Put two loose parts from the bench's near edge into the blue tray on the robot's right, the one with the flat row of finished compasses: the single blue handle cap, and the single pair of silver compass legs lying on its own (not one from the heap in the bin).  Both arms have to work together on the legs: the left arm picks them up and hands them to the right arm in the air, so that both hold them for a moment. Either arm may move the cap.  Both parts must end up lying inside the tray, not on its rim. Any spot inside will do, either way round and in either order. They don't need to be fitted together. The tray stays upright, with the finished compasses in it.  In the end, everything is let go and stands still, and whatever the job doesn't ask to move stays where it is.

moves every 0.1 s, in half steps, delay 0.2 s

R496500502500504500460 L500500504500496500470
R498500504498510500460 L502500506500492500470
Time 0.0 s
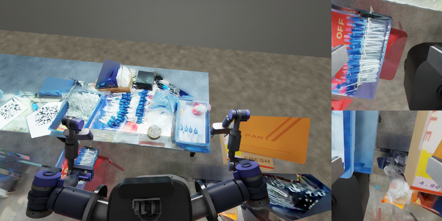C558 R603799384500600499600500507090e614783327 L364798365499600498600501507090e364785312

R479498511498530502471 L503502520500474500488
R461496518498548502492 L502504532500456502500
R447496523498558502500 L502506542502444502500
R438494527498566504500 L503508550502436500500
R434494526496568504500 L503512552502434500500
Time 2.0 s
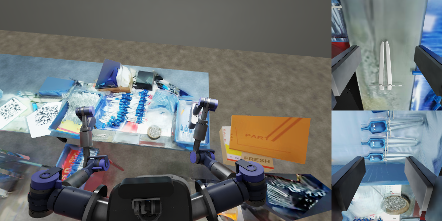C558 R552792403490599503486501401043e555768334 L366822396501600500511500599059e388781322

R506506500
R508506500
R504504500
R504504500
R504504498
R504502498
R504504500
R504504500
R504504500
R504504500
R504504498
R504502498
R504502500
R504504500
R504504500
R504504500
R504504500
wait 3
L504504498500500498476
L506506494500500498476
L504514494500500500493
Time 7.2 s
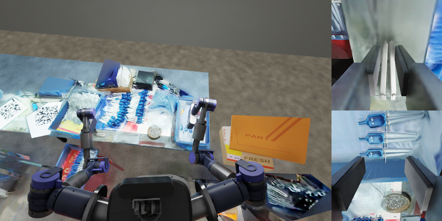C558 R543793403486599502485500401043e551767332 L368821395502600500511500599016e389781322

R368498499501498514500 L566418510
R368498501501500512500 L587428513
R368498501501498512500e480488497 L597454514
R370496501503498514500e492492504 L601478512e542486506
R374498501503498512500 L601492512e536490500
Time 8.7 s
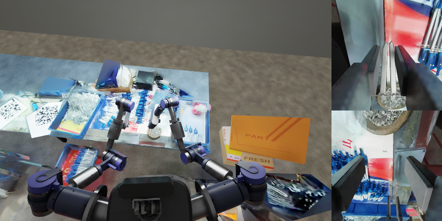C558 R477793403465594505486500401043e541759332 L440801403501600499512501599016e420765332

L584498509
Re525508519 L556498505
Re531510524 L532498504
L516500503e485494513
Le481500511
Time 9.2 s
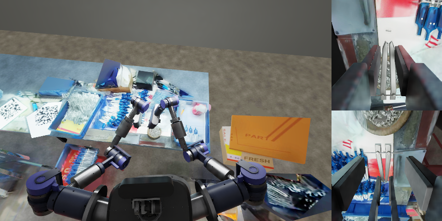C558 R476793403465594505486500401043e544760335 L459801406501600499513501599015e425759335

hold
hold
hold
R498504500
R496506500
R490520503
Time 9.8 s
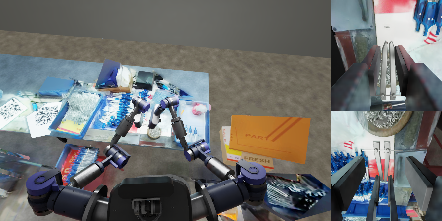C558 R477793403465594505486500401043e546761337 L460800406501600499513500599015e423758337

R486534505e518508509
R484536505500498502500e521508511
R486536507
R490524505
R494512502
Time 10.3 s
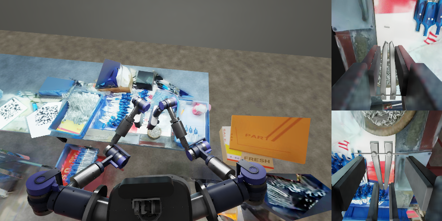C558 R473801404464593505486500401043e548762338 L460800406501600499513500599015e423758337

R498504500500500500460
R500500500500500500460e512502509
R500500500500500500477e512502509
R502500500500498500477
R500500500500500500477
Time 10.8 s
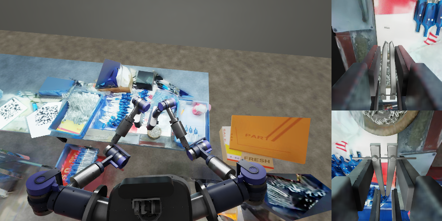C558 R472802405464593505486500401024e549762338 L460800406501600500513500599015e423758337

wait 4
L500500500500502500535
L500500500500502500535
L500500500500500500524
hold
hold
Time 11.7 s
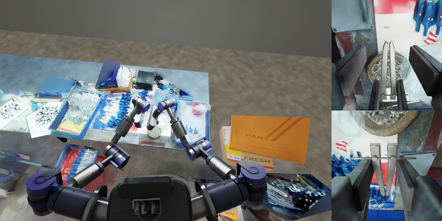C558 R472802405464593505486500401024e550762339 L460800406501600499514500599050e423758337

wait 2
R504498498 L494500500
R510496499 L490500501
R530492498 L472500504
R550488497 L456500506e447512517
R578490504e553526511 L442500507500510500500e429516520
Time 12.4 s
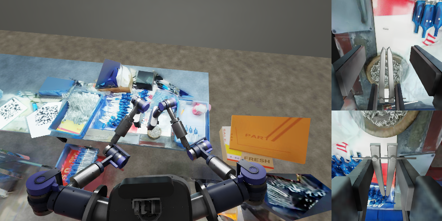C558 R475801404465593505487500401024e552763339 L458800407501600500514500599050e420759337

R597492514500498498490e565526518 L429502508502522502500
R615496527 L419502507504538504500
R622502533500500496490 L412502505504550504500
R626502535498500494490 L409500507506554504500e405520507
R626500537 L405502507506554504500e400518502
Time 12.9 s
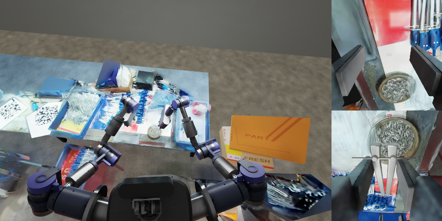C558 R501800408466594504488500401024e567769342 L438800408500600502541498591050e403763340

R628500537500498496490 L403502507506554504500
R628502535 L403502507506556504500
R626500535500500496490e561500515 L406502505506556504500
R628500537e559496515 L403500507506556504500
R626502537498500496490 L403506507506556506500
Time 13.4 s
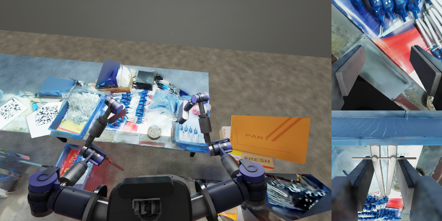C558 R535800418470595503490500400024e586770348 L413800410499600509583496555050e378767339

R628504537 L403512509506554506500
R608514530500500496490 L405524507506554504500
R593522525 L404534505506554504500
R555538515 L420548503504546504500
R524554505 L434558502504538502500
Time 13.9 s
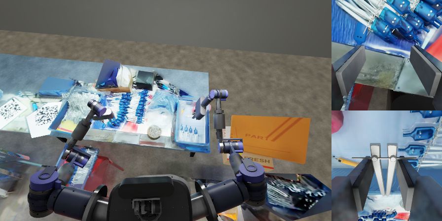C558 R565802427473596503491500400024e600769350 L387805412501599515600498503050e354768332

R510562501 L460556502502522502500e474514466
R502568500 L482556499500506502500e499518476
R500562500e489516481 L496544498
R500554498e489514485 L498534498
R498538498 L500520500
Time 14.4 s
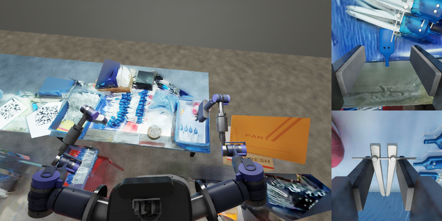C558 R569818428473596503491500400024e604772346 L377818412502599516599500485050e344769325

R500524498 L500510500
R500512500
R500504500
hold
hold
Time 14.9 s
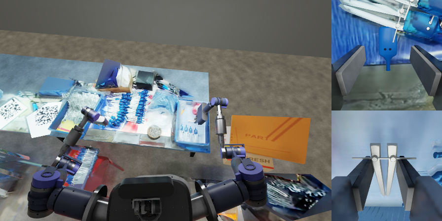C558 R569824428473596503490500400024e603774344 L377821413503599517599500485050e344770323

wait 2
R500500500500498500517 L500504500
R500500500500498500517 L500510500
R500500500500500500512 L500510500
L500506500
L500506500500498498500
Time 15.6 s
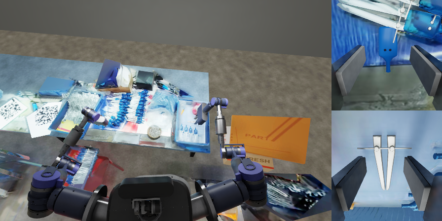C558 R569825428473596503491500400040e603774344 L377823413503599517599500485050e344771323

L500508502
L500508500
L500506500
L500506500
L500504500
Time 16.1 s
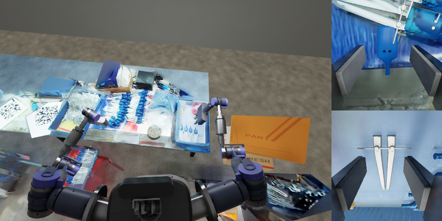C558 R569825428473596503491500400040e603774344 L377825413503599517599499485050e345771322

L500504500500498500494
L500504500500498500494
L502504500
L500504500
L500504500
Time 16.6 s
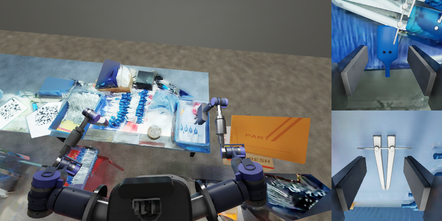C558 R569825428473596503491500400040e603774344 L377826413503599517599499486044e345772322

L500506500
L500506500
L500504500
L500504502
L500504500
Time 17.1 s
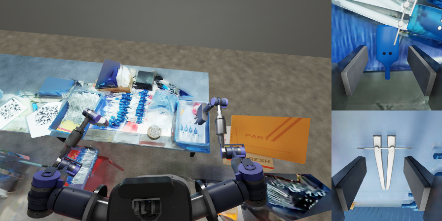C558 R569825428473596503491500400040e603774344 L377827413503599517599499486044e345772322

L500502500500500500460
L500500500500500500460
L500498500500500500474
L500500500500500500474
L500500500500500500474
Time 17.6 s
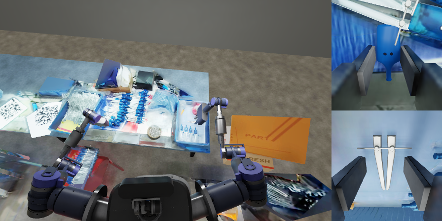C558 R569825428473596503491500400040e603774345 L377828413503599517599499487027e345772321

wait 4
R500492500 L500500494
R500486500 L499500488
R500454500 L496498472
R500422500 L492498458
R504402500 L494492468
R508392496 L497484482
R537414488 L501454490
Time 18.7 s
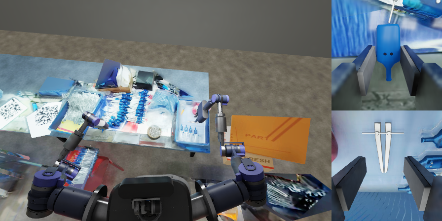C558 R568810427473596502492500400040e604771347 L378827405503599516599499486027e343773318

R567442478 L506426496
R600472464 L540406500502506498490
R621492451e566518466 L570396498504510498490
R617500455e560516463 L602416498506512498490
R600502460 L630442495506516496490
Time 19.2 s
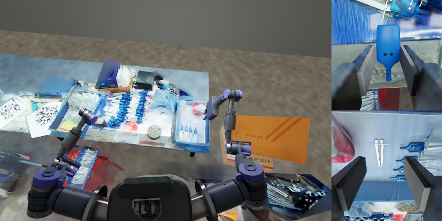C558 R588796420472596502492500400040e613769348 L384807404504598518599499483027e346772322

R563502476 L639470494508518494490e585510529
R531502488 L639490492508518496490e587514517
R512500495 L641498492506518496490
L641498492506518496490
L639498492506518496490
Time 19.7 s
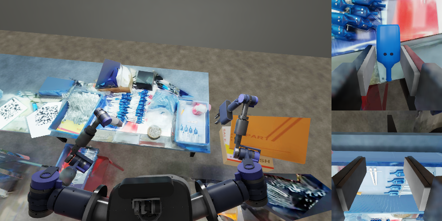C558 R604796414473596503491500400040e623771343 L420800402511597522594497467027e365772331

L639498492506518496490
L639498492506516496490
L641498492506516494490
L641498492506518494490e586490503
L641498490506518496490e586486503
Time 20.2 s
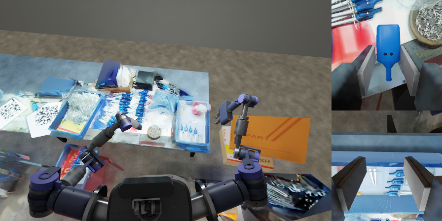C558 R604796414473596502491500400040e623771342 L458800400518595525588496452027e386770335

L641498490508518496490
L639498490508518496490
L641498490506518496490
L639496492506516496490
L639496490506516496490e567446520
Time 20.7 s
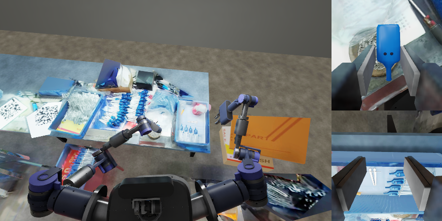C558 R604796414473596502491500400040e623771342 L495800398526593528578497438027e408764336

L639500490506518496490e565438522
L639496494508518496490
L639496492508518496490
L619498491506514496490
L605496492504512496490e544384543
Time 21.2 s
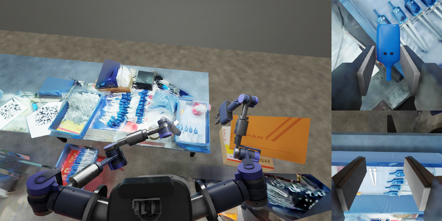C558 R604796414473596502491500400040e623771342 L533800397533590529567499426027e427749339

L562510500504508498490e526412532
L522520505
L508544500
L502558500
L500564502
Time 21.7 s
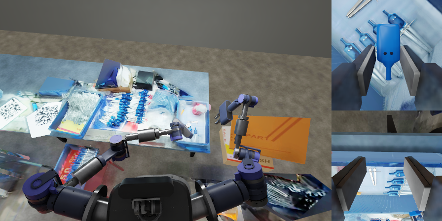C558 R604796414473596502491500400040e623771342 L548805396537588530563500422027e438733342

L500568500
L500558500
L500548500
L500528500
L498516500
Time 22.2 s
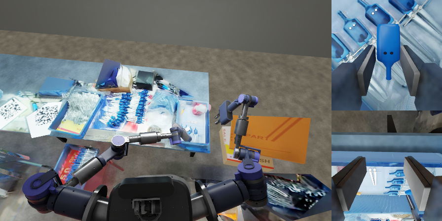C558 R604796414473596502491500400040e623771342 L549822395537588529563499422027e440732341

L498506502
hold
hold
hold
hold
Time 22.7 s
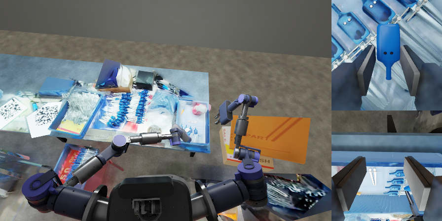C558 R604796414473596502491500400040e623771342 L549823395537588529563499422027e441730341

L500500500500502500516
L500500500500502500516
L500500500500500500511
hold
hold
hold
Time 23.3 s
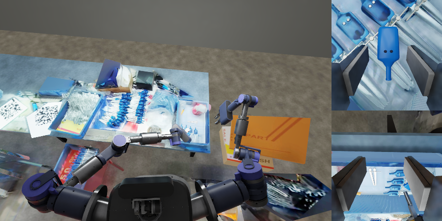C558 R604796414473596502491500400041e623771342 L549823395537588529562500422042e441729342

L500492500
L500486500
L502454500
L500426502
L500406500
L498396502
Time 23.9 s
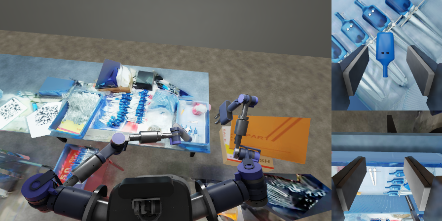C558 R604796414473596502491500400041e623771342 L549814394537588529562499422042e438725345

L482418491
L467444478
L454472471
L446492459
L459498476
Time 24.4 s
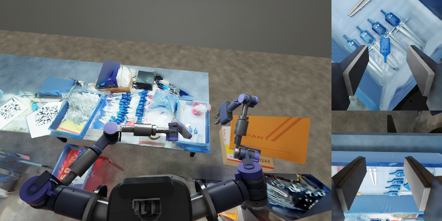C558 R604796414473596502491500400041e623771342 L544795389538588529562499422042e430715354

L479500485
L490500497
hold
hold
hold
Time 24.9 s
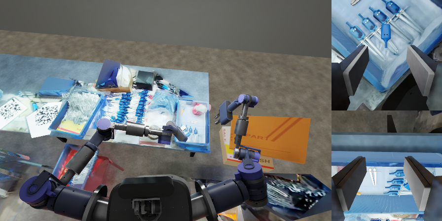C558 R604796414473596502491500400041e623771342 L538795385538588529562499421042e422714358

hold
hold
hold
hold
hold
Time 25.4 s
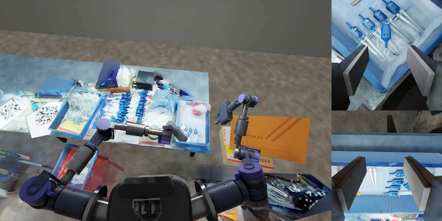C558 R604796414473596502491500400041e623771342 L538795386538588529562499421042e422714358

hold
hold
hold
hold
hold
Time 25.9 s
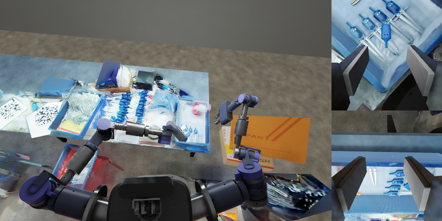C558 R604796414473596502491500400041e623771342 L538795386538588529562499421042e422714358

done
